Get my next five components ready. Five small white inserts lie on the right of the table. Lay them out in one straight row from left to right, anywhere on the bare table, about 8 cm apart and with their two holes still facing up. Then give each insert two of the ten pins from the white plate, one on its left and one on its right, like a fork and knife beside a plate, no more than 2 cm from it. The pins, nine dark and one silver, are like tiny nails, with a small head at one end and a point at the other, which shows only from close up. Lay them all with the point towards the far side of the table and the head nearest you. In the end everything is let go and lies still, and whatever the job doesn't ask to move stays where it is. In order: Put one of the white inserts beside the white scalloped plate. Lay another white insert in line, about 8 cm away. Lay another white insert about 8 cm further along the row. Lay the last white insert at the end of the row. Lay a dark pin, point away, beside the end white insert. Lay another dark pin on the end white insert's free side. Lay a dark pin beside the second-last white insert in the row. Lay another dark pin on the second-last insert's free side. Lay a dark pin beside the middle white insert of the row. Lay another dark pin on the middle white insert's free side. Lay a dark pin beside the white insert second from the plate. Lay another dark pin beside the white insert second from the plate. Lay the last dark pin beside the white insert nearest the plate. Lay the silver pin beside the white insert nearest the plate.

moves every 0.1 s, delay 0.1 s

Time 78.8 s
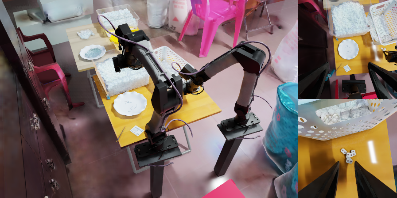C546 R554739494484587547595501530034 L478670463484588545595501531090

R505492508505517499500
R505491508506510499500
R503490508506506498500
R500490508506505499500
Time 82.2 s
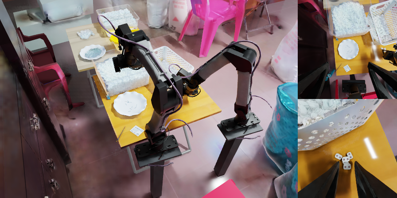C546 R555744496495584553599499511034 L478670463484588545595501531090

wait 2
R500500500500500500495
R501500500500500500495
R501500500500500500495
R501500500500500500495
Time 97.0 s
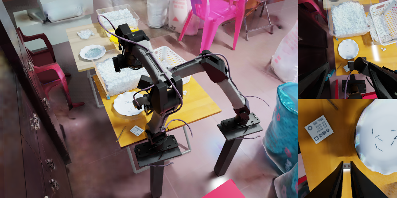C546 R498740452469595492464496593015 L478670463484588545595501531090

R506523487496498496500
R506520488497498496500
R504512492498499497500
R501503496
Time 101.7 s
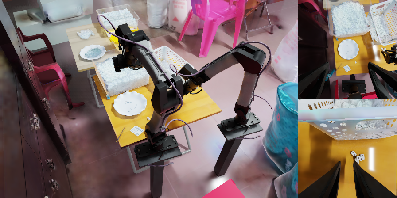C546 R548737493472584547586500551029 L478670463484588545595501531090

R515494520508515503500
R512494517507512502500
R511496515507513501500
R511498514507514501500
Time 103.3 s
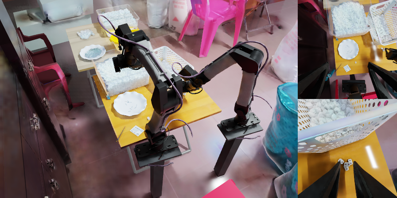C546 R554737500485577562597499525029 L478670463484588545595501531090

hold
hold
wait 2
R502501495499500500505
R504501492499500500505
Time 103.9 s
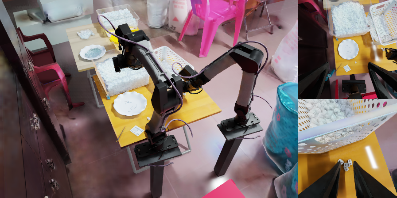C546 R554737500485577562597499525030 L478670463484588545595501531090

R505501490
R505499490
R503497495500502502495
R501495499501502503495
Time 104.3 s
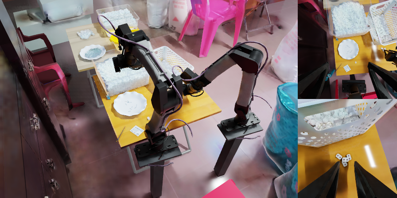C546 R556740497487579560596496526032 L478670463484588545595501531090

R501497501501502502495
R502502501501501501495
R501504501
R500506501
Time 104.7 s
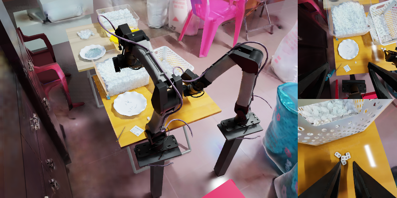C546 R557741496487579560597497525025 L478670463484588545595501531090

R500507501
R500507502
R499507502
R498506502
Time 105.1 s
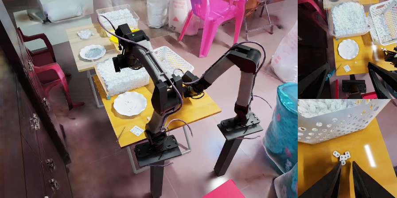C546 R557744496487579560597496525025 L478670463484588545595501531090

R498505502
R498504502
R497502502501501503500
R496500502501501503500
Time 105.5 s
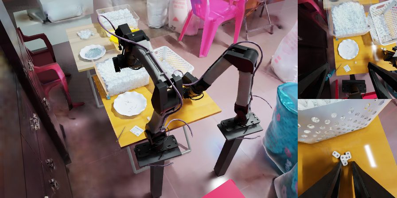C546 R557746496487578561597497525025 L478670463484588545595501531090

R497501502
R498502502
R499502501
R500503500
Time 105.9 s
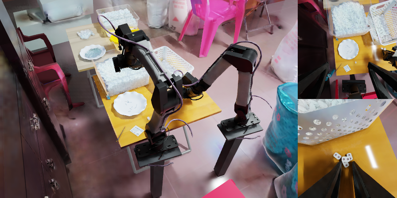C546 R556746497485577562597498525025 L478670463484588545595501531090

R501503499
R501503499
R502503499
R502503499
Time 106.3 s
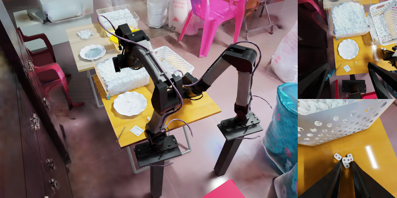C546 R556746497485577562597499525025 L478670463484588545595501531090

R502503499
R502503498
R502502499
R502502498
R502502498
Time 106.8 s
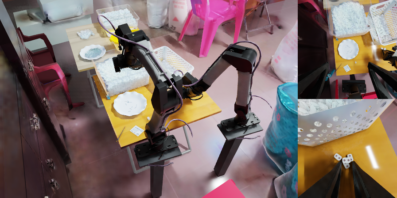C546 R556746497485577562597499524025 L478670463484588545595501531090

R502502498
R502502498
R502502499
R502502498
R502501499
R502499499
R502499501
R502499503
R500498504
R500498505
R500499506
R499499507
R499499506
R499499506
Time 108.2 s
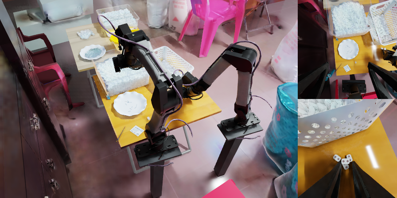C546 R556746498485577562597500524025 L478670463484588545595501531090

R498499505
R498499505
R498499505
R498499504
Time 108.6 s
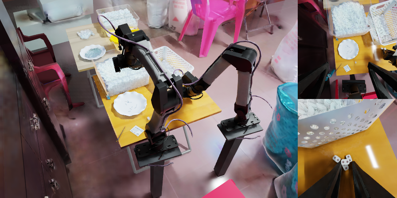C546 R556746498485577562597499524025 L478670463484588545595501531090

R498499503
R498499502
R499499501
hold
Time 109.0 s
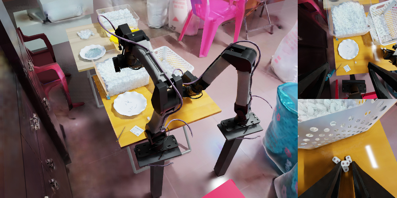C546 R556746499486578561597499525025 L478670463484588545595501531090

hold
hold
R499499500501501501495
R499499500501501501495
R499499500501501501495
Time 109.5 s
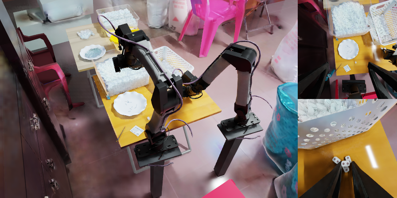C546 R556746499485578561597499525021 L478670463484588545595501531090

R500499501501501501495
R500499500501501500495
R500499500501501500495
R500499500501501500508
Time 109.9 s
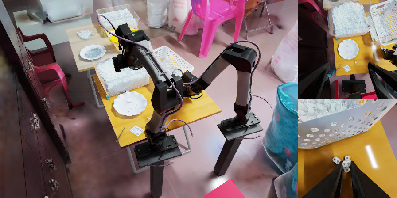C546 R556746499485578561597499525019 L478670463484588545595501531090

hold
hold
hold
R497491503502500502500
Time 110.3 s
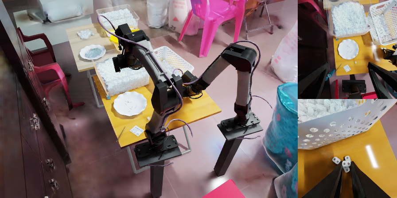C546 R556746499485578561597499524019 L478670463484588545595501531090

R492482505503500505500
R488474505503500507500
R484465505504499508500
R486468505504499507500
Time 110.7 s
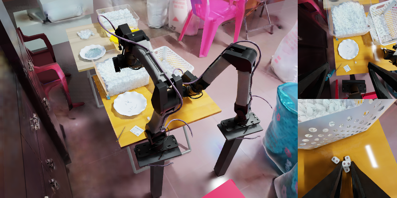C546 R556745499486578561597499524019 L478670463484588545595501531090

R489474503503499505500
R494484501501499502500
R497488500500499500500
R497488502
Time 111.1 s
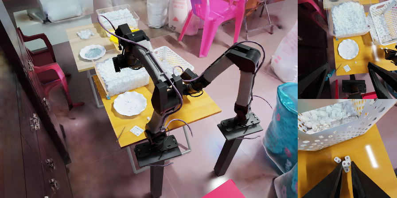C546 R556743499486578561597499524019 L478670463484588545595501531090

R497487503501500501500
R495486504502500502500
R494485504503499503500
R492484506503500505500
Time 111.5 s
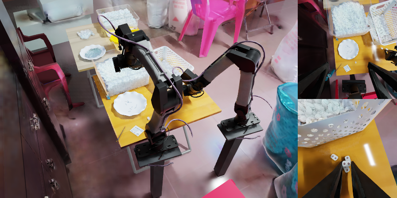C546 R558744498489580559597496524019 L478670463484588545595501531090

R491483507504500505500
R491483506504500505500
R490483506504499505500
R491485506503500505500
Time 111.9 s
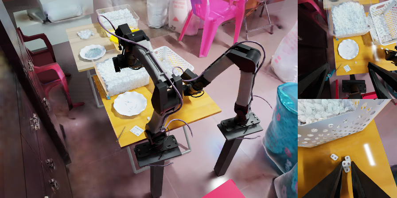C546 R558743498489580559597496524019 L478670463484588545595501531090

R493489505503500503500
R496494503
R499499501
hold
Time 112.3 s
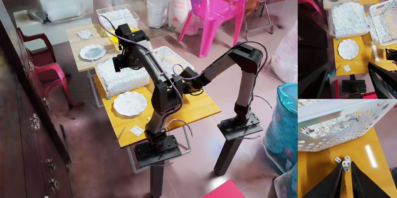C546 R556740499487578561597498523019 L478670463484588545595501531090

hold
R499501498500499501500
R498502496
R500504493
R502507489
R505510487
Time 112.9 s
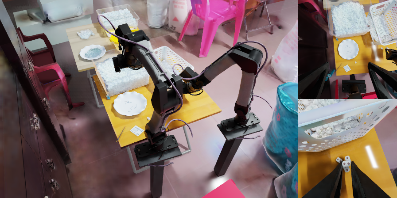C546 R555739499485577562597499524019 L478670463484588545595501531090

R508512486
R508512488
R508511491499500499500
R506509494
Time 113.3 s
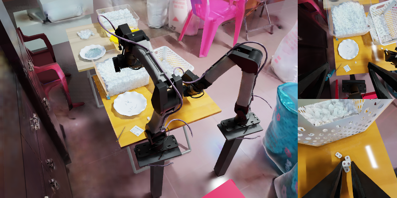C546 R556742496485577562597499525019 L478670463484588545595501531090

R505509495
R506511494
R506512494
R506514494
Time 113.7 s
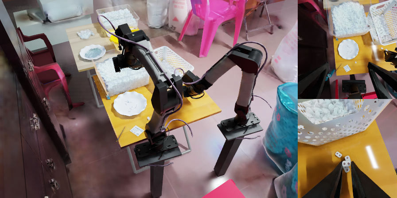C546 R557742496484577562597500525019 L478670463484588545595501531090

R506514494
R506515494
R506516494498500497500
R506516495
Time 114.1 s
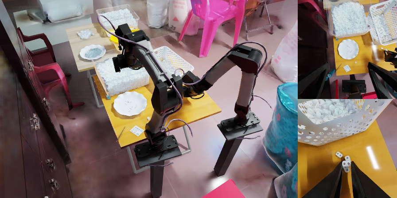C546 R556742496483576563597501525019 L478670463484588545595501531090

R506515495
R507514494498501498500
R507513494498501498500
R507513494498500497500
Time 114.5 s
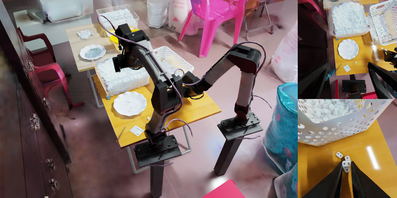C546 R556743496483576563597501525019 L478670463484588545595501531090

R507513494498500497500
R507511495498500497500
R504507497
R501502499
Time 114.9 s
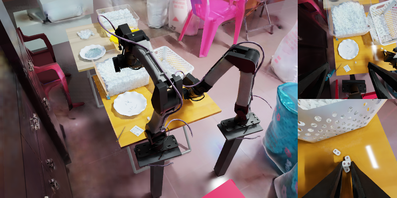C546 R557746495485577562597499525019 L478670463484588545595501531090

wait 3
R500501500
R500502500
hold
hold
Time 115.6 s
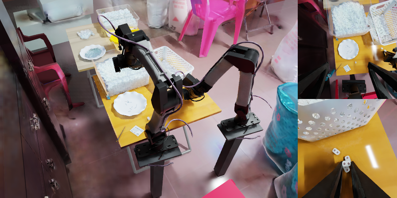C546 R557746495485577562597499525019 L478670463484588545595501531090

R501501499500500500514
R501501499500500500510
hold
hold
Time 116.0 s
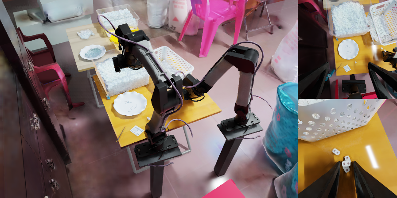C546 R557746495485577562597499524030 L478670463484588545595501531090

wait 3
R500499500
R499497500
R498494500500500501500
R498492501
R498491500
R499491500
R500492502500500500500
R501492505500500500500
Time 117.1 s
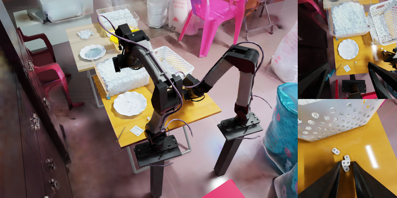C546 R558746494485577562597499524029 L478670463484588545595501531090

R499492506
R498492507
R498492506
R498492506
R497492506
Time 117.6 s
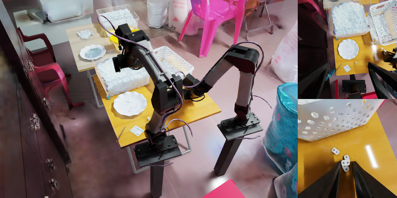C546 R558746494485577562597499524029 L478670463484588545595501531090

R497492506
R497492506
R497492505
R496493503
R496495501
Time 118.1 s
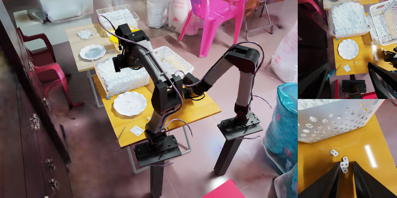C546 R558745496486577562597498524029 L478670463484588545595501531090

R496498500
R498499500
hold
hold
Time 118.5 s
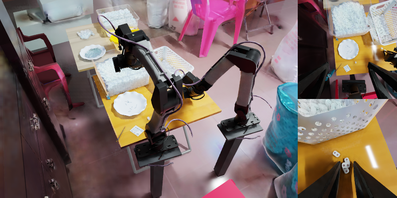C546 R557744496485577562597499525029 L478670463484588545595501531090

hold
R499500500
R498500501
R497500500
R496500499
R497501498
R499502498
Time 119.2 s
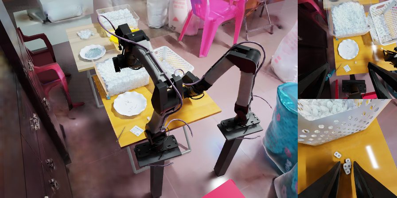C546 R556744496484577562597500525029 L478670463484588545595501531090

R500503498499500499495
R501503498499500499495
R500503498499500499495
R500503498500500499495
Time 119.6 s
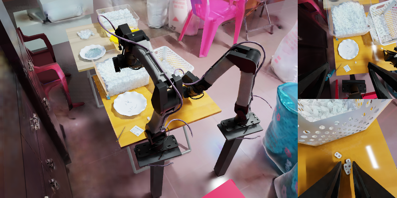C546 R556744496484577562597500525024 L478670463484588545595501531090

R500503498500500499495
R500503498500500499495
R501503499500500499495
R502503500500501499495
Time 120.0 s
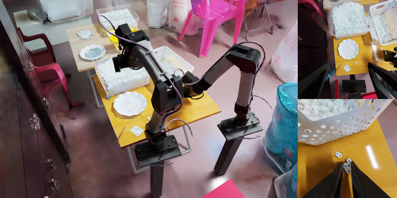C546 R556744496484577562597500525017 L478670463484588545595501531090

R502502500500501499495
R502502500500501499495
R502502500500500499495
R502502500500500499495
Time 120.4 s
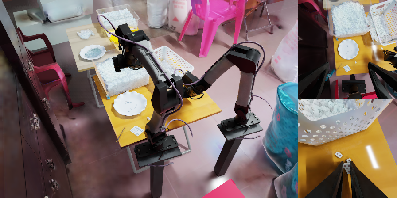C546 R556744496484577562597500525015 L478670463484588545595501531090

R502502499500500499508
R502502499
R498494501500500502500
R493485503501500504500
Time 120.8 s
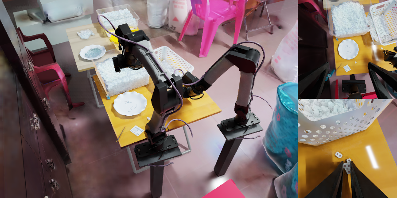C546 R556744496485577562597500524015 L478670463484588545595501531090

R490477504502500506500
R487468505503500508500
R491471503502500506500
R495478501501500504500
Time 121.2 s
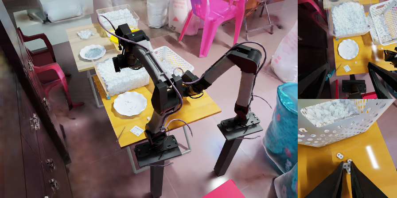C546 R555741497484576563597501524015 L478670463484588545595501531090

R500488499500499501500
R504494498499500499500
R505493499499500499500
R506493500499500499500
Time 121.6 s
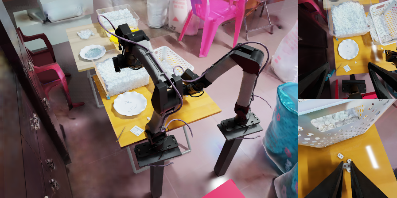C546 R556739496485577562597499524015 L478670463484588545595501531090

R503492501
R500490502
R498489502
R497489503501500503500
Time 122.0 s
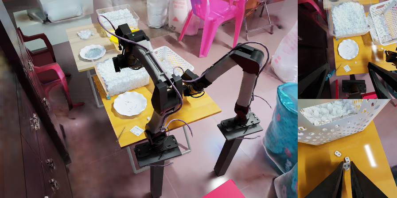C546 R557740495487579561597497524015 L478670463484588545595501531090

R497488503502500503500
R497490503501500503500
R497493503
R498496502
